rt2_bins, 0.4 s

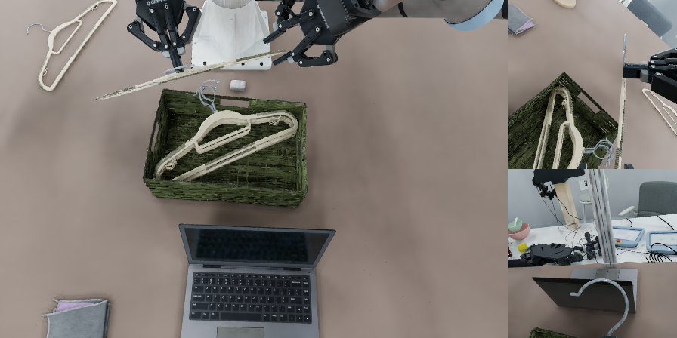R 445 -102 375, 78 24 -58, 16 -97 -18, 2. L 430 69 398, -8 -67 -74, -77 -43 47, 36. Camera 855 -11 824, -42 7 -91, 5 100 5

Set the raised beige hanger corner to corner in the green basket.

0 134 161 136 114 110 161 255 128 128 128 128 128 128 151
